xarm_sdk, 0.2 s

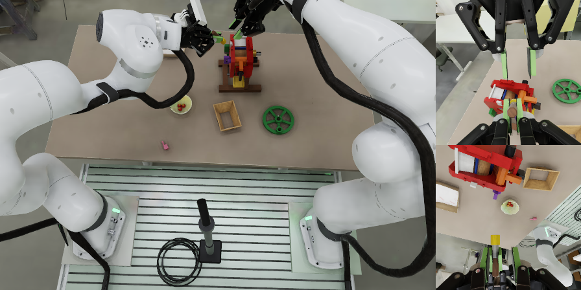R 462 -52 342, -9 49 -87, -93 -35 -11, 33. L 456 3 319, 38 -79 -49, -92 -37 -12, 12. Camera -204 -17 1076, 38 0 -92, 4 -100 1
right.set_servo_cartesian([461.8, -51.6, 341.8, -173.1, 29.3, -66.2])
right.set_gripper_position(321)
left.set_servo_cartesian([456.1, 2.6, 318.6, -166.1, -59.9, -80.5])
left.set_gripper_position(114)

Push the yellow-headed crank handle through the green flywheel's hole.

right.set_servo_cartesian([448.4, -67.8, 361.1, -173.4, 29.3, -66.3])
right.set_gripper_position(322)
left.set_servo_cartesian([457.7, -0.7, 318.6, -167.8, -59.8, -79.0])
left.set_gripper_position(0)
